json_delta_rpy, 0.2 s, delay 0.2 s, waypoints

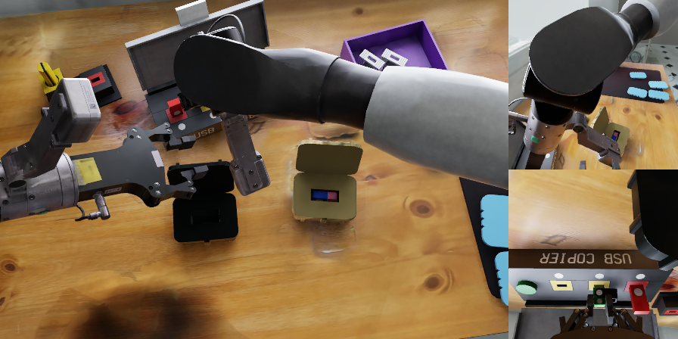R 532 62 67, 38 13 -91, -34 94 -1, 15. L 373 79 210, 31 -85 -43, -94 -34 0, 34. Camera 125 14 812, 36 -2 -93, -5 -100 0

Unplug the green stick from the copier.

{"right": {"position": {"x": -19.6, "y": -14.0, "z": 36.4}, "rotation": {"roll": 0.5, "pitch": 0.3, "yaw": -0.5}, "grip": 0.00}, "left": {"position": {"x": 0.1, "y": -0.2, "z": 0.4}, "rotation": {"roll": 0.0, "pitch": 0.1, "yaw": 0.1}}}
